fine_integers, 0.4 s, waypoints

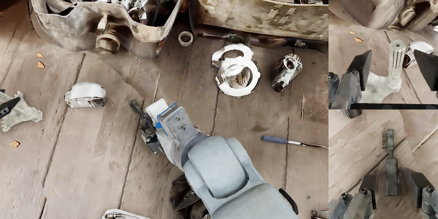R 429 17 13, 40 47 -79, 76 -65 0, 35. L 395 314 93, 83 -44 -33, -30 -87 39, 55. Camera 200 -52 747, 34 6 -94, 21 -98 2
42889,1720,1315,-24889,-11421,-8622,3539,39502,31442,9300,22199,-649,14091,5547

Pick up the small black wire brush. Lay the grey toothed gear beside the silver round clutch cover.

42911,1746,2974,-24880,-11416,-8638,3600,38201,32011,9980,22138,-661,14038,5625
